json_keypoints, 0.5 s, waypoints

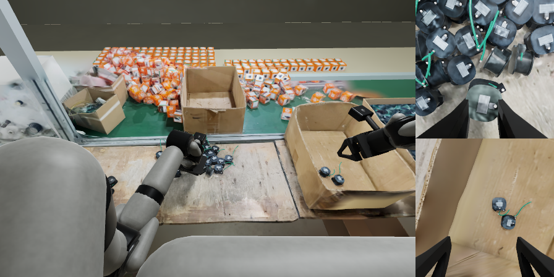R 479 -379 214, 42 14 -90, 32 -95 0, 66. L 519 110 61, 32 -12 -94, -35 -94 0, 26. Base. Camera 63 61 696, 70 0 -72, 0 -100 0
{"right": {"points": [428.9, -395.9, 322.0, 465.1, -338.0, 214.3, 492.7, -419.9, 214.2]}, "left": {"points": [480.5, 124.6, 173.9, 510.9, 88.6, 61.2, 527.1, 131.7, 61.2]}, "base": [0.0, 0.0, 0.000]}

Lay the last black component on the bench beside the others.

{"right": {"points": [428.8, -395.8, 322.0, 464.9, -337.6, 214.2, 492.8, -420.5, 214.2]}, "left": {"points": [488.4, 311.1, 180.2, 523.1, 285.4, 67.3, 531.9, 311.9, 67.5]}}
